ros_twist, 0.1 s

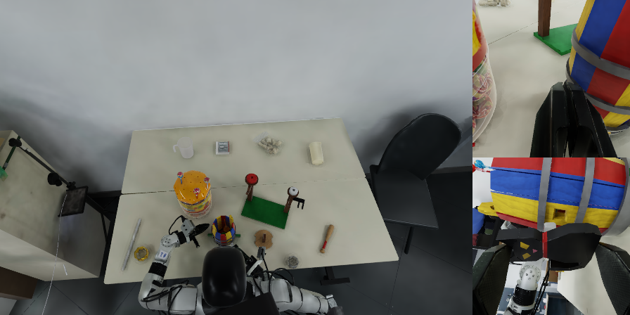R 187 -25 77, 73 68 5, 11 -4 -99, 63. L 296 90 70, 46 -87 -18, -88 -48 5, 0. Camera -106 -13 1159, 57 -3 -82, -5 -100 0

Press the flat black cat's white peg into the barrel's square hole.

right_twist: {linear: {x: 0.014, y: 0.003, z: -0.013}, angular: {x: 0.01, y: 0.20, z: -0.06}}
right_gripper: {position: 0.022}
left_twist: {linear: {x: -0.001, y: -0.030, z: -0.009}, angular: {x: 0.00, y: 0.00, z: 0.00}}
left_gripper: {position: 0.000}
